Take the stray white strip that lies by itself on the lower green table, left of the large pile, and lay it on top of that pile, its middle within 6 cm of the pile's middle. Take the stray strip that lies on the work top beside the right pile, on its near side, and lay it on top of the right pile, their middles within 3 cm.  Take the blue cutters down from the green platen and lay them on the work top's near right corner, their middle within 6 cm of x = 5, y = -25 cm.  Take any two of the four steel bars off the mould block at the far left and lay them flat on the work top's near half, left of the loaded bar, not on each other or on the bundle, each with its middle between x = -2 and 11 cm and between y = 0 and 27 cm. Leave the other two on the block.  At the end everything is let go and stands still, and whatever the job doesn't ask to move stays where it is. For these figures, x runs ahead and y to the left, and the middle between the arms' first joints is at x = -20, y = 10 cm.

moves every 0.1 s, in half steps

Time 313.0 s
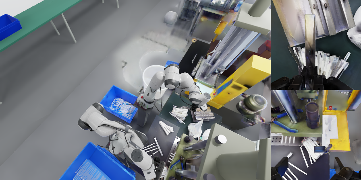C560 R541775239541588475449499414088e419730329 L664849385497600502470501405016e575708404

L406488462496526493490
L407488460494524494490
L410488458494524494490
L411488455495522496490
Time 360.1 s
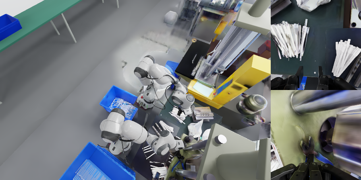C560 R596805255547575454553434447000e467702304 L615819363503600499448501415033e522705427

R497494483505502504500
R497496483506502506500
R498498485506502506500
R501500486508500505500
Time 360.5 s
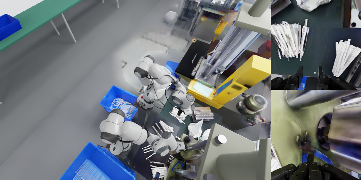C560 R596804253544577455554436445000e467701303 L615819363503600499448501415033e522705427

R503502485508500505500
R503506485508500505500
R503506482506502506500
R504508484507502508500
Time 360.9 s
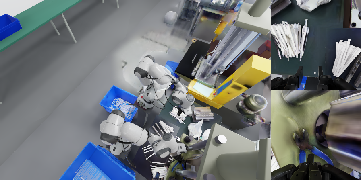C560 R595803251542579456555439443000e467701302 L615819363503600499448501415033e522705427

R505506485506502506500
R506510487506500506500
R505514488505500504500
R504518491505500504500
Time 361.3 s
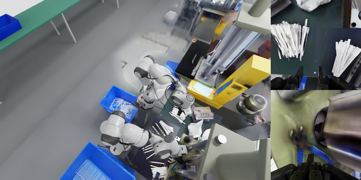C560 R595804249540581457556441441000e468701300 L615819363503600499448501415033e522705427

R503520494
R505518497
R505516497
R505514497
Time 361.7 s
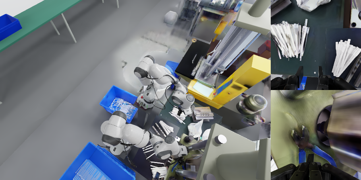C560 R595806248539582458556443441000e470701299 L615819363503600499448501415033e522705427

R505512497
R505512497
R505514497
R505516497
R503518498
R503520498
R503522498
R503524498
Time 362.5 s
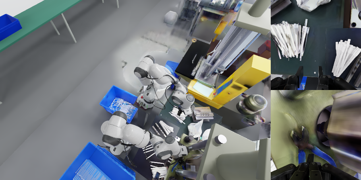C560 R596807248539582458557443441000e470701299 L615819363503600499448501415033e522705427

R503526498
R500500500500500500500
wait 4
R498498504
R493498509500496500500
R490498515
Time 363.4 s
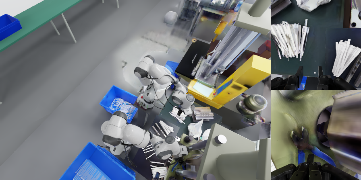C560 R596807249539582458557443441000e470701299 L616819363503600499448501415033e522705427

R484498521500494500500
R479500524500492500500
R473500525500492500500
R471502526502492499500
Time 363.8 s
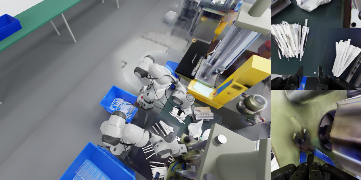C560 R596806251540582459559442444000e469701300 L616819363503600499448501415033e522705427

R472504523502494499500
R474504520502494499500
R479498512513496506500
R483492507524500514500
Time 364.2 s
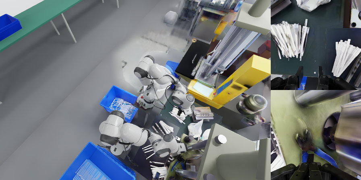C560 R594806253539584462561445443000e466701300 L616819363503600499448501415033e522705427

R476478510535502524500
R473464513540504528500
R477462516535502524526
R480468514529502518526
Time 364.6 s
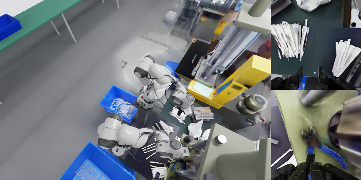C560 R590802256527594478566465433007e463701296 L616819363503600499448501415033e522705427

R483480510524502516522
R482488506521502516514
R489492502515502510505
R496496498508502505500
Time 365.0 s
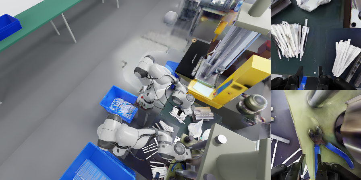C560 R587800257521597487567476430026e463701294 L616819363503600499448501415033e522705427

R501500495
R501502495
R502502492
R502502492
R502502492
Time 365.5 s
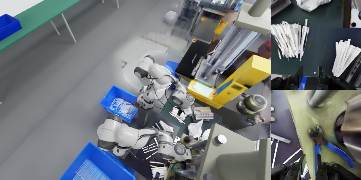C560 R587800257520597487567477429026e463701294 L616819363503600499448501415033e522705427

R503502494
R503500498
hold
hold
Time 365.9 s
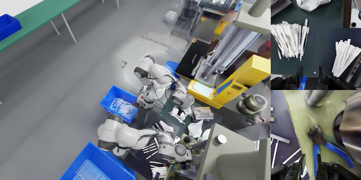C560 R587800257520597487567477429026e463701294 L616819363503600499448501415033e522705427

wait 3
R499504494497502502500
R497506488493504504500
R496508486493506504500
R498508480490510506500
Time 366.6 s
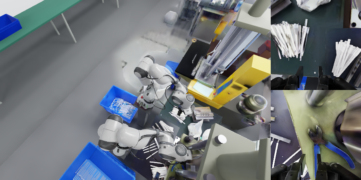C560 R587800257519597487567478429026e464701294 L616819363503600499448501415033e522705427

R497510476485512506500
R498508473485512506500
R498510473485512506500
R497510472485512506500
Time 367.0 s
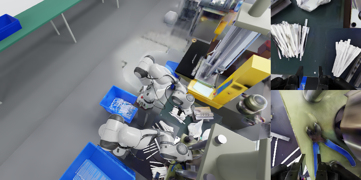C560 R587802255515597484565478427026e466701294 L616819363503600499448501415033e522705427

R498510473484510505500
R500512477488508503500
R501514478489506502500
R502512480491504501500
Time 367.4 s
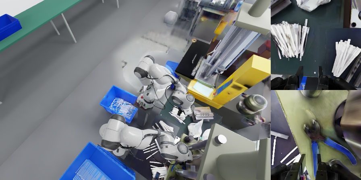C560 R587804254513597481564478426026e468701294 L616819363503600499448501415033e522705427

R502512480491504501500
R505512481492504498500
R506510483492504498500
R508510482491504496500
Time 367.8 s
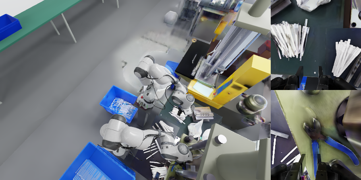C560 R586806253511598481564478426026e470701294 L616819363503600499448501415033e522705427

R509508483491504496500
R509508483491502496500
R511508484491502496500
R511508484491502493500
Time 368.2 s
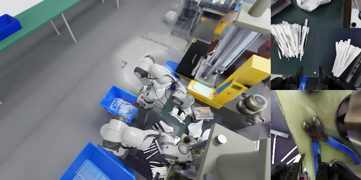C560 R586807253510598481564479426026e470701293 L616819363503600499448501415033e522705427

R511508484491502493500
R511510484491502493500
R510510485492502495500
R508512486492502495500
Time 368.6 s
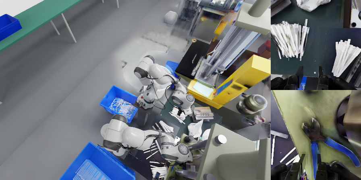C560 R587807253511598481564478426026e471701293 L616819363503600499448501415033e522705427

R506512487492502495500
R506516487492502495500
R506518487492502495500
R506520487492502495500
R506522487492502495500
R505522488492502495500
R503520489492502495500
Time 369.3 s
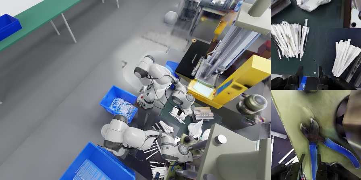C560 R587808252511597481564478426026e472701293 L616819363503600499448501415033e522705427

R501516490492502495500
R501516490492502495500
R501516490492502495500
R501516490492502495500
R498516492494502497500
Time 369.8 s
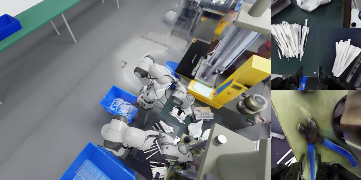C560 R588808251513597479563476426026e472701293 L616819363503600499448501415033e522705427

R495518496
R500500500500500500500
hold
hold
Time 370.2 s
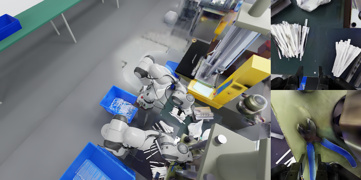C560 R588808251513597478563475426026e472701293 L616819363503600499448501415033e522705427

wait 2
R498502501
R498502501500500500474
R500502500500500500474
R500502500500500500478
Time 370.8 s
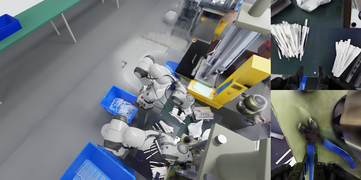C560 R588808251513597478563475426014e472701293 L616819363503600499448501415033e522705427

R498496501500500500486
R498494501500500500486
R498494501500500500486
R498494501
R498494501
R498494501
R498496501
R497488502
R497482502
R495474503
R493468504
R493468504
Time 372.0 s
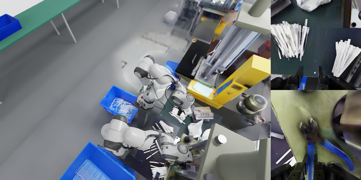C560 R588808251513597478563475426014e472701293 L616819363503600499448501415033e522705427

R496470505
R496472505
R498474504
R498474504
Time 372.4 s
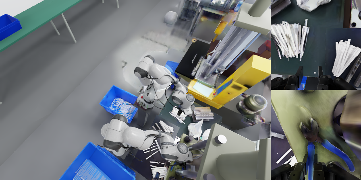C560 R588808251513597478563475426014e472701293 L616819363503600499448501415033e522705427

R498474504
R498476504
R499480503
R501490502
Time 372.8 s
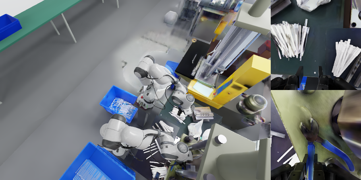C560 R587805252513597477563474426014e469701294 L616819363503600499448501415033e522705427

hold
R503504501
R503506501
R503506501
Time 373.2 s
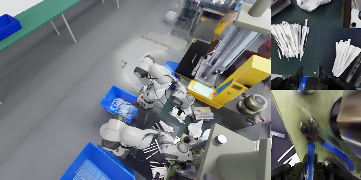C560 R587804252513597478563474426014e469701294 L616819363503600499448501415033e522705427

R503504501
R504504500
R504504500
R504504500
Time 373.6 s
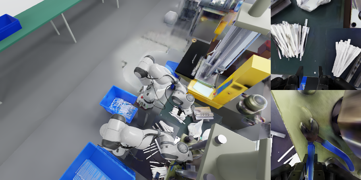C560 R587804252513597478563475426014e469701294 L616819363503600499448501415033e522705427

R504502500
hold
hold
hold
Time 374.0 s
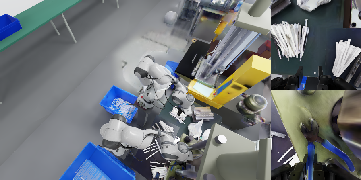C560 R587804252513597478563475426014e470701294 L616819363503600499448501415033e522705427

hold
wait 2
R497500502500484500490
R493500504500466500490
R491498508502454499490
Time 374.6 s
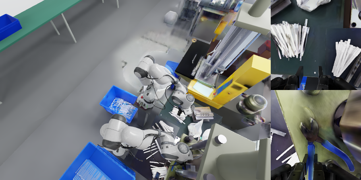C560 R588804252513597479570476433014e469701294 L616819363503600499448501415033e522705427

R488498507502448496490
R473496518501448495490
R459496529500448493490
R440496547500464493490
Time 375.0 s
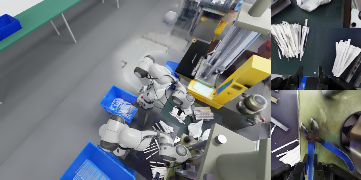C560 R586804253516597484585478452014e465701293 L616819363503600499448501415033e522705427

R424494561502478492490
R415494569502488492490
R407494571500494493490
R403494571500496493490
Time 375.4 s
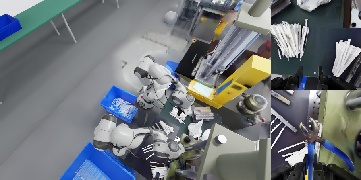C560 R577804262519597486588477459014e453703295 L616819363503600499448501415033e522705427

R400494570
R398500567500512496490
R397506561500522496490
R402518546500536496490
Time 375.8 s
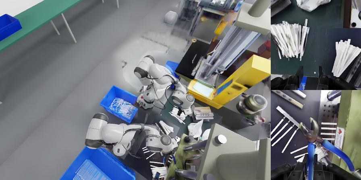C560 R566804270518597485587477457013e440707297 L616819363503600499448501415033e522705427

R408526529500548496490
R419532508499556494490
R430536492497560495490
R441536483495560496490
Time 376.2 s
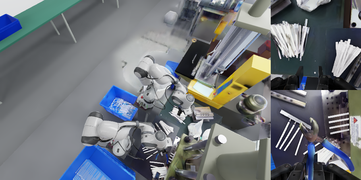C560 R555808274514597481573477436013e431712302 L616819363503600499448501415033e522705427

R448536479496560498490
R452536477496562498490
R455536475496562498490
R456536473496562498490
